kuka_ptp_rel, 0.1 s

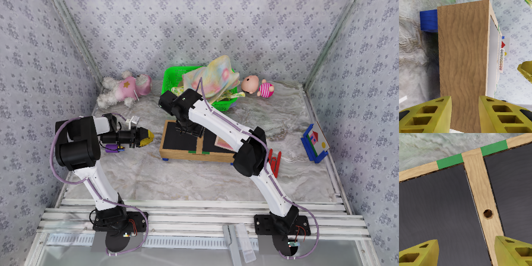R joints 52 133 137 -87 17 68, 327 39 148, 32 -10 -94, -31 -95 -1, 45. L joints 12 108 58 -44 70 9, 328 221 83, 21 -92 -34, -1 -35 94, 23. Camera -171 -8 869, 56 2 -83, 3 -100 -1

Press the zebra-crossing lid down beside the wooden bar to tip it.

R: PTP_REL {A1 0.01, A2 0.01, A3 0.09, A4 -0.05, A5 0.00, A6 0.01}
R: GRIP(45.1)
L: GRIP(21.5)
